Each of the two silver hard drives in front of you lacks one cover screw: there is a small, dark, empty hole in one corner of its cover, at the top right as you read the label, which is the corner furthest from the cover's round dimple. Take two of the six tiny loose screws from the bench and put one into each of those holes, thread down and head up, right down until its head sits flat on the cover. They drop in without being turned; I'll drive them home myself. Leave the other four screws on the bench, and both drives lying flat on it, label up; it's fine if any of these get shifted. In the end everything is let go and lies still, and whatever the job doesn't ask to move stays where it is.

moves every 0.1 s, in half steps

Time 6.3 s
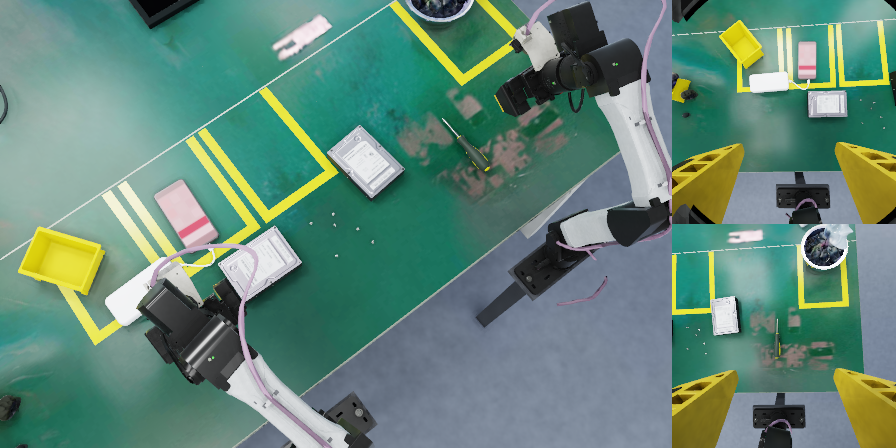C573 R575781406470589536580503560094 L433781300471588538580500560095

L508510512505488493460
L515522524509476486460
L532538536510468478460
L539542545512464477465
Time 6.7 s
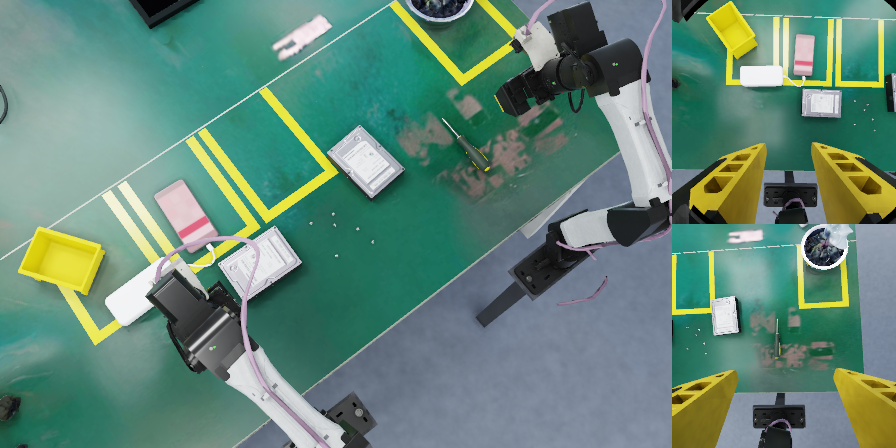C573 R575781406470589536580503560094 L437787304477590536575493566038

L538534541513466481474
L540532542511466482491
L540532542511466482500
L544534547508466482500
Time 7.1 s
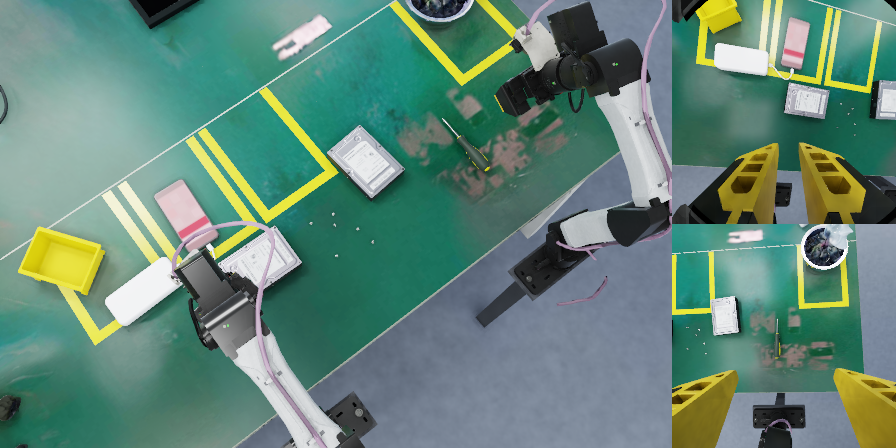C573 R575781406470589536580503560094 L445795311483592535566484574021

L546538547507466481500
L546540550504466480500
L545546551501468480500
L545550551499468480500
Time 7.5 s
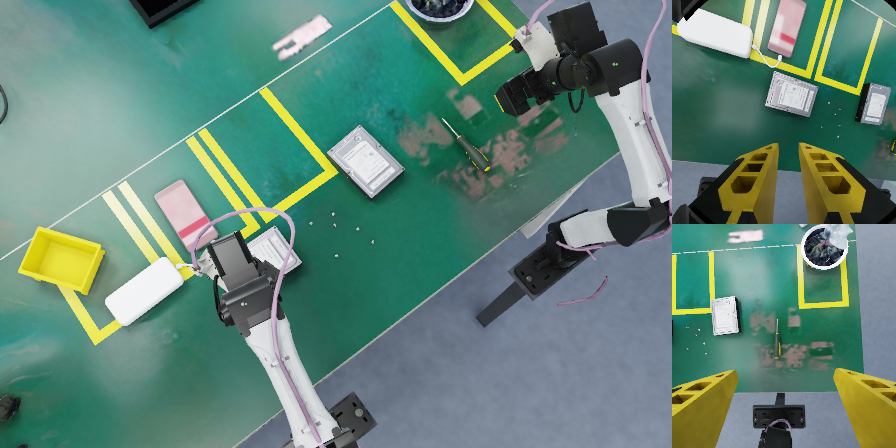C573 R575781406470589536580503560094 L455801319490594534556478580021

L545552551497468481500
L545552548497466481500
L545552548496466483500
L546554547494466484500
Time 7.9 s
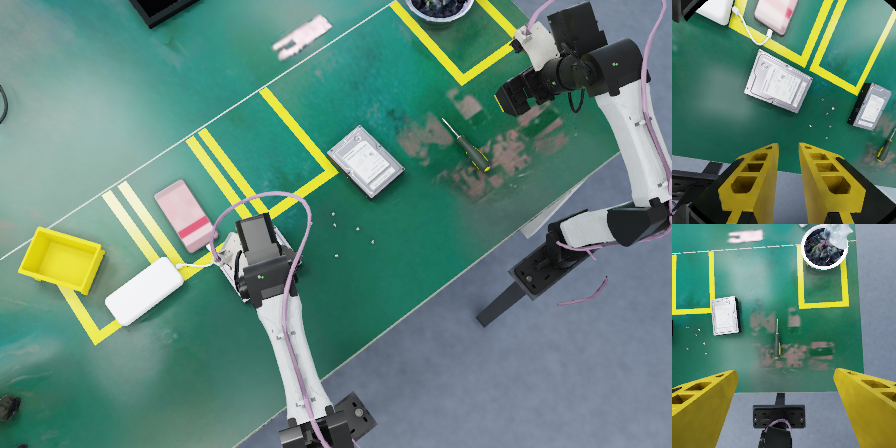C573 R575781406470589536580503560094 L464810326496595529544476586021

L546554547494468484500
L545558546493468485500
L544560544491468487500
L545560543489468488500
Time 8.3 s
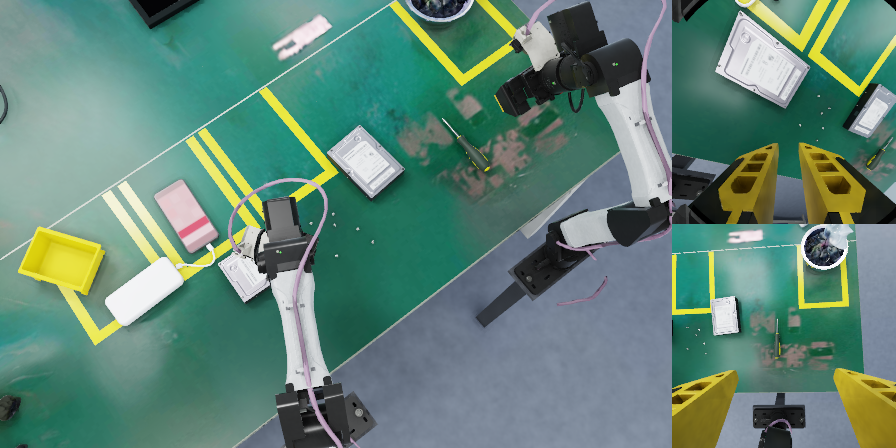C573 R575781406470589536580503560094 L472819334500597524532477592021

L544564541488468489500
L543566540488466489500
L540564540489468491500
L537562537489468494500
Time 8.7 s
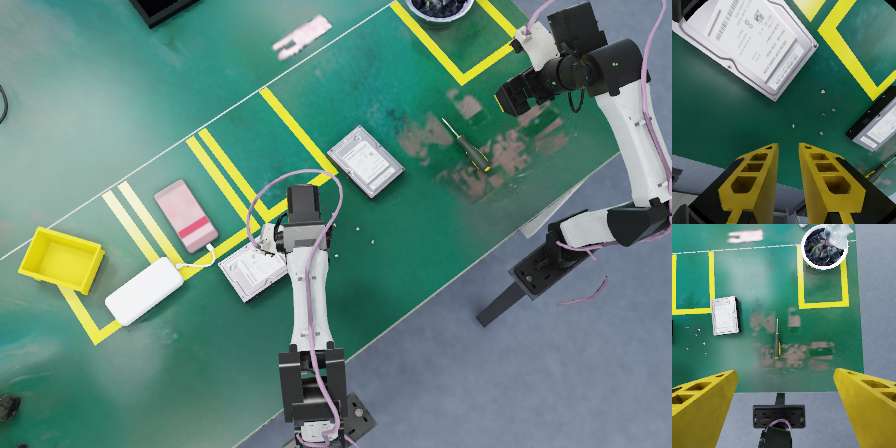C573 R575781406470589536580503560094 L480830339503598517519483597021

L535556534490472495500
L528548532492474497500
L519538528493478498500
L513522524496482498500
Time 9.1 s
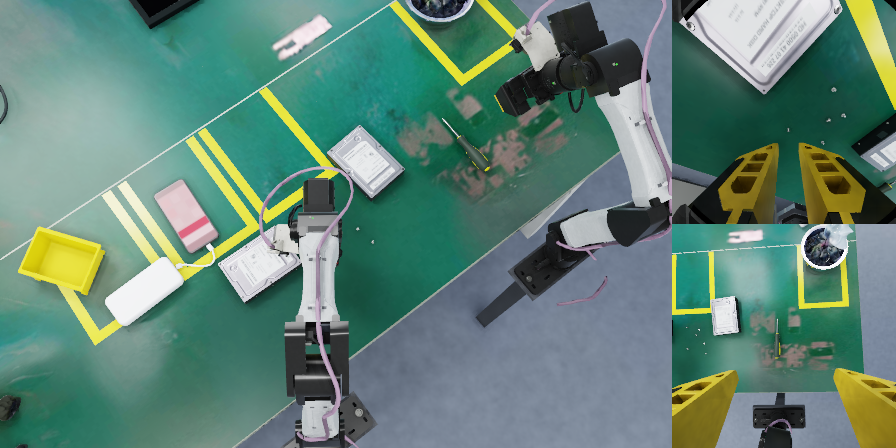C573 R575781406470589536580503560094 L485839343504599512510488599021

L510518518496488501500
L509516511496492501500
L508518509493494501500
L507518505493496501500
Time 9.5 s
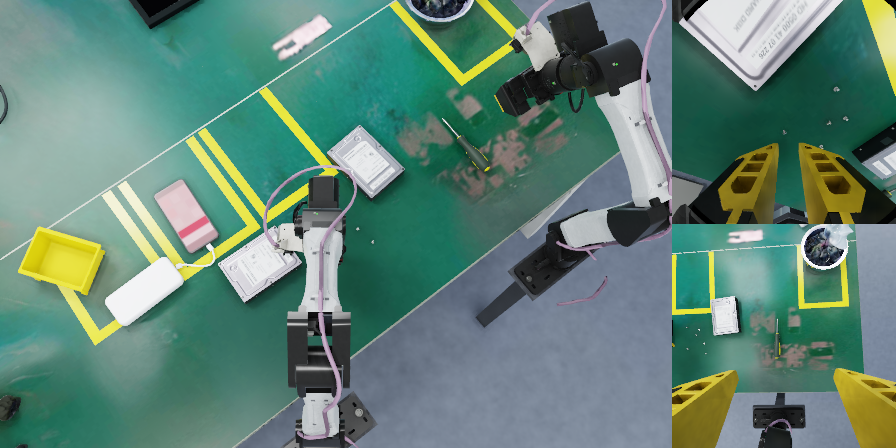C573 R575781406470589536580503560094 L487842344504599510507489599021

L505516506493496501500
L505514503493496501500
L508514503493498501500
L507512502494498502500
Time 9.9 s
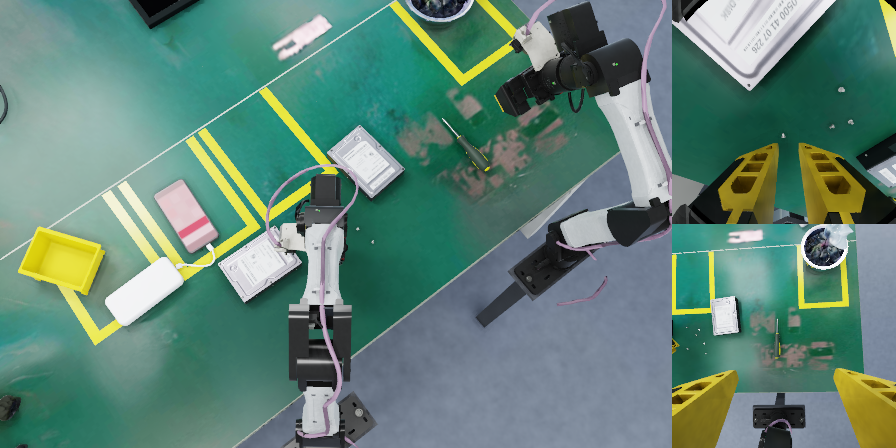C573 R575781406470589536580503560094 L488845345504600509507491599021

L504506502494498502500
hold
hold
L499500498496496501500
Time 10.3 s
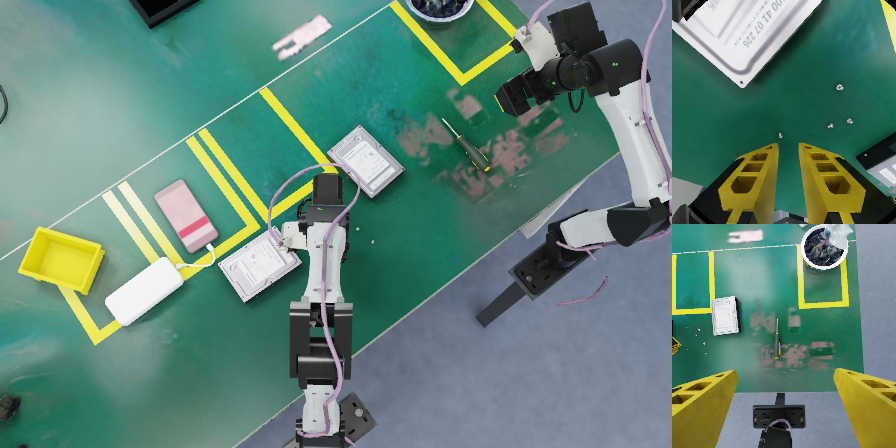C573 R575781406470589536580503560094 L489845346504600509507491599021

L497502497494496502500
L499502496494498502500
L498502494
L498502494
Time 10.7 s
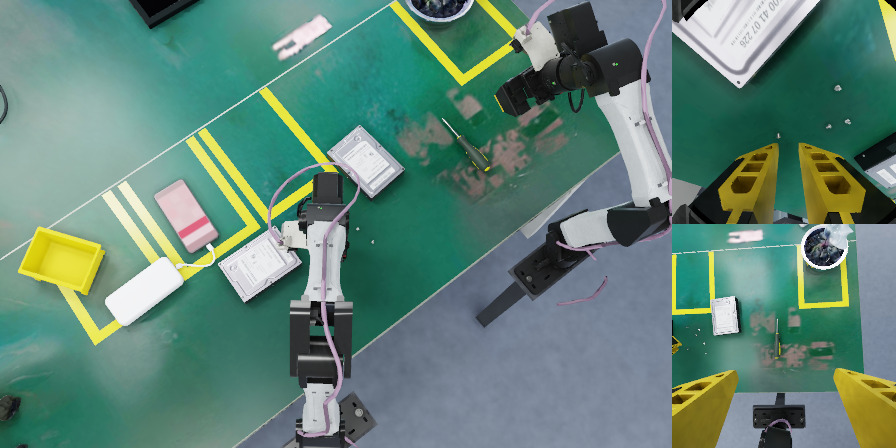C573 R575781406470589536580503560094 L489845347504600509506491599021

L498500491
L498500491
L498500491
L498500491
L498502491
L498502494
L499502496
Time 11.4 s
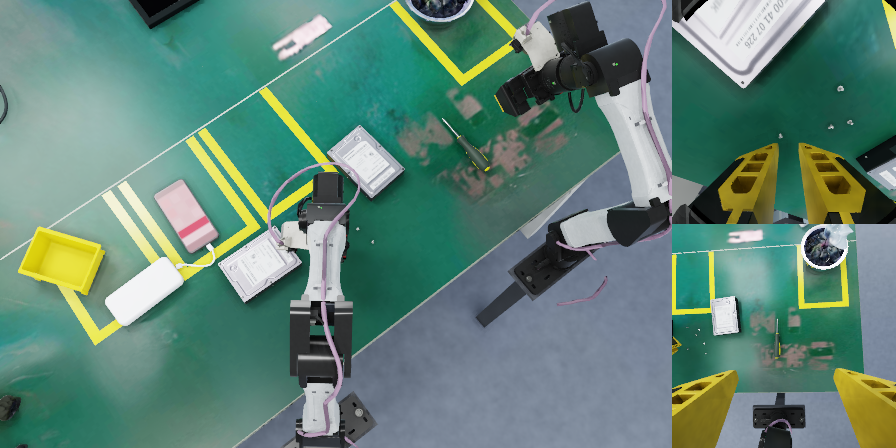C573 R575781406470589536580503560094 L488845346504600508506492600021

hold
hold
hold
L499494496497510503500
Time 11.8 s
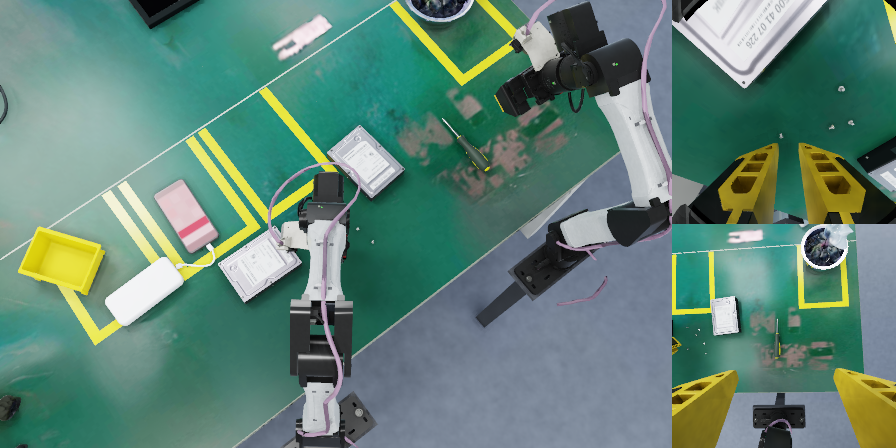C573 R575781406470589536580503560094 L488845346504600507506493600021

L499486490497522505500
L502478493498538507500
L503472495499548508500
L502476499502586509500
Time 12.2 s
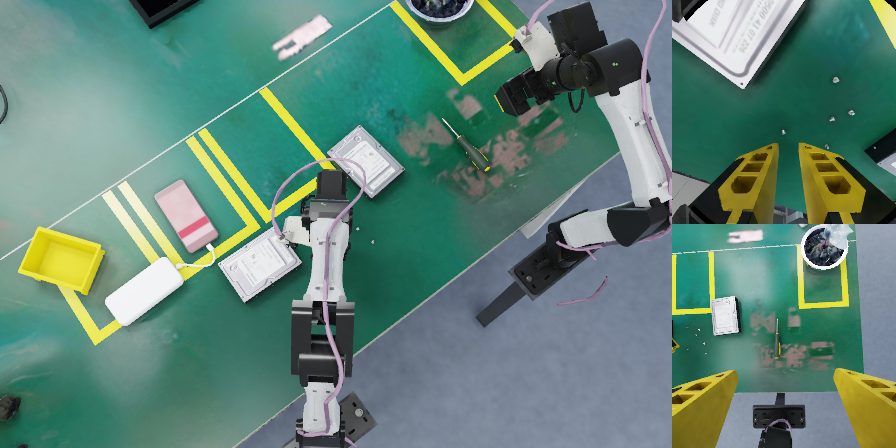C573 R575781406470589536580503560094 L489843345502600505522495597021

L499484498504620510500
L497490497502646511500
L497490497502660511500
L497490500505668512500
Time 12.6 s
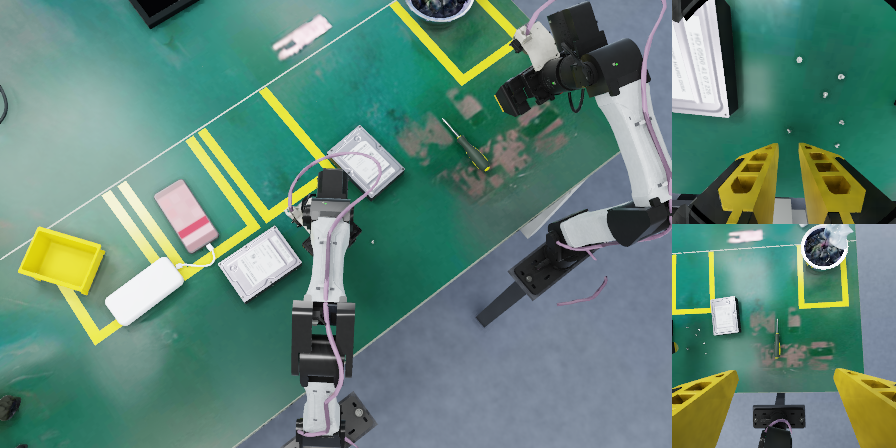C573 R575781406470589536580503560094 L489843345501600504576497564021

L500490503505672512500
L500490503505674512500
L501490504505674512500
L501490504505676509500
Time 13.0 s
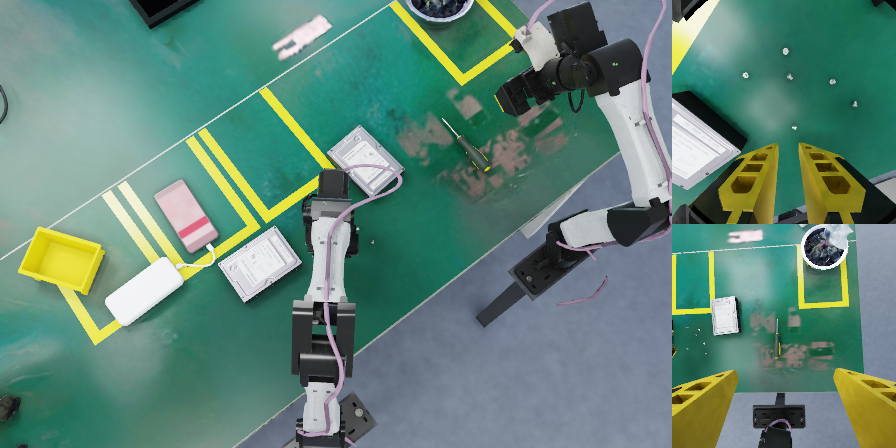C573 R575781406470589536580503560094 L489843345500600504599500489021

L501490504505676509500
L501490507505676509500
L501490507505676509500
L506488510507644508500
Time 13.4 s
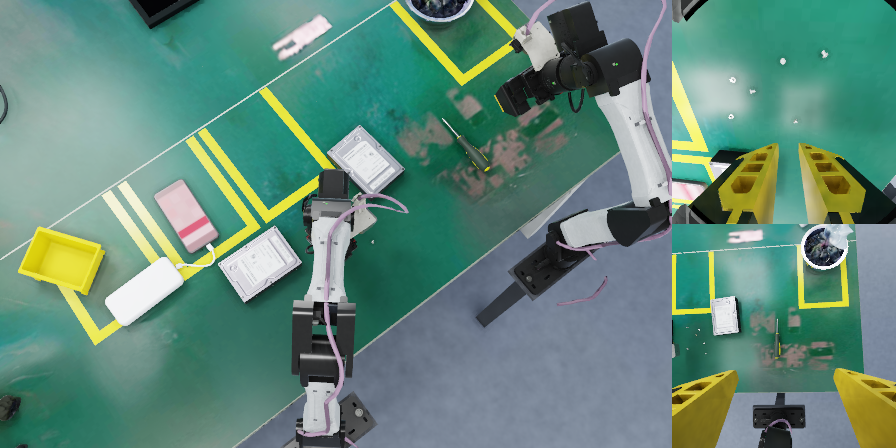C573 R575781406470589536580503560094 L488843344499600504561504421021

L510488515508612506500
L516494518508584506500
L514500519510564505500
L513506521510550502500
